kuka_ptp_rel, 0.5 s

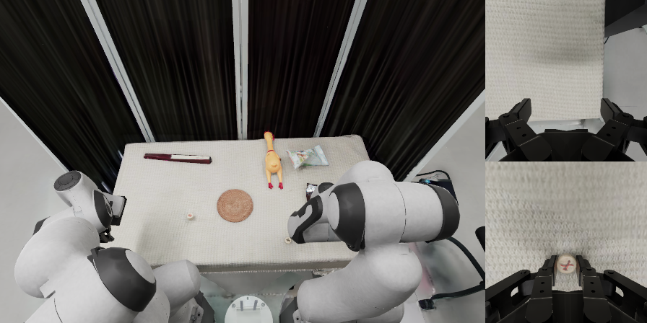R joints 1 4 0 -170 -3 174 49, 312 -242 20, 0 -1 -100, -100 0 0, 23. L joints 26 -27 21 -166 15 140 78, 242 483 163, 1 0 -100, -100 0 -1, 85. Camera -120 8 1130, 56 3 -83, 4 -100 -1

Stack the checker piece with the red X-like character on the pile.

R: PTP_REL {A1 2.83, A2 -11.71, A3 3.15, A4 -0.72, A5 3.46, A6 -10.95, A7 2.53}
R: GRIP(0.1)
L: GRIP(84.6)
